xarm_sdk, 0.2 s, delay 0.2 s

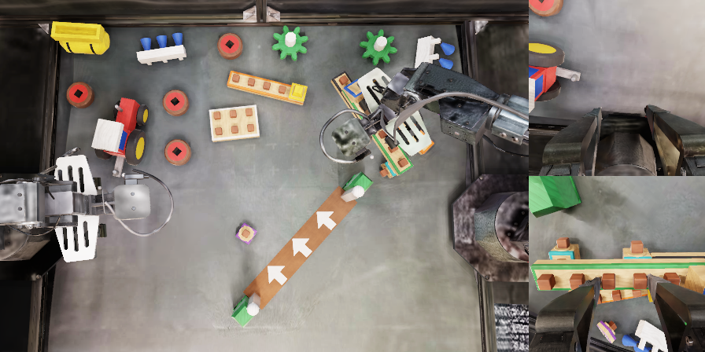R 184 -215 85, -1 -1 -100, 85 53 -2, 45. L 25 272 140, 0 -1 -100, -99 -13 0, 45. Camera -6 -8 861, 12 1 -99, 0 -100 -1
right.set_servo_cartesian([183.7, -215.1, 85.2, -179.1, 0.2, 122.2])
right.set_gripper_position(591)
left.set_servo_cartesian([25.4, 271.6, 140.1, 179.7, -0.3, -82.3])
left.set_gripper_position(586)

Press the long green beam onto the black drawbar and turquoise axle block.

right.set_servo_cartesian([186.8, -219.2, 71.3, -178.6, 1.1, 121.2])
right.set_gripper_position(0)
left.set_servo_cartesian([25.4, 271.7, 140.0, 179.7, -0.3, -82.3])
left.set_gripper_position(597)
